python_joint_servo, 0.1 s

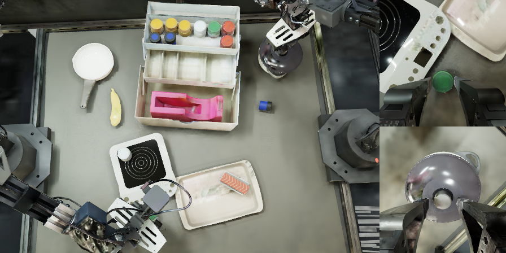R joints -57 2 27 -2 60 1, 272 -284 93, 0 0 -100, 56 -83 0, 39. L joints -36 19 21 29 52 -100, -160 102 35, 27 -25 -93, -67 -74 1, 32. Camera -185 -2 943, 27 -1 -96, -4 -100 0
right.servo_j([-0.989, 0.029, 0.477, -0.027, 1.055, 0.021])
right.gripper.move(0.039)
left.servo_j([-0.633, 0.331, 0.371, 0.502, 0.910, -1.741])
left.gripper.move(0.032)

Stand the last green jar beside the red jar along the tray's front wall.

right.servo_j([-0.989, 0.031, 0.478, -0.027, 1.053, 0.021])
right.gripper.move(0.042)
left.servo_j([-0.634, 0.329, 0.367, 0.500, 0.912, -1.740])
left.gripper.move(0.020)
